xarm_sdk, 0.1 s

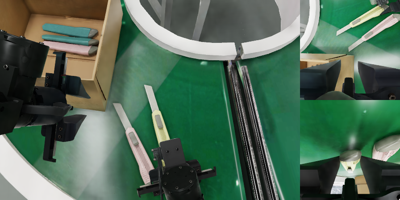R 384 -45 18, 64 24 -73, -36 93 -1, 34. L 427 130 214, 36 -28 -89, -93 -1 -37, 29. Camera 266 -15 698, 37 5 -93, 13 -99 0
right.set_servo_cartesian([384.0, -45.1, 18.5, -179.5, 43.5, -158.5])
right.set_gripper_position(349)
left.set_servo_cartesian([427.1, 130.2, 213.6, -157.3, -15.0, -95.8])
left.set_gripper_position(298)

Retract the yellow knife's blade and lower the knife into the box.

right.set_servo_cartesian([370.5, -55.2, 41.7, -176.2, 44.6, -154.1])
right.set_gripper_position(218)
left.set_servo_cartesian([391.0, 130.7, 184.6, -170.4, -18.3, -93.0])
left.set_gripper_position(301)
